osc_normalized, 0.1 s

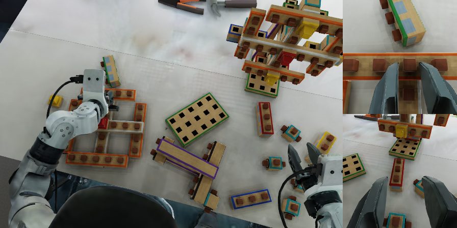R 296 -278 142, 90 29 -32, 30 -95 -1, 39. L 362 224 46, 72 13 -68, 17 -99 -1, 22. Camera 90 -33 687, 37 9 -92, 24 -97 0

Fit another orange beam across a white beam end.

[0.000, 0.000, 0.000, 0.000, 0.000, 0.000, 0.05, -0.002, 0.006, 0.017, 0.000, 0.000, 0.000, 0.32]
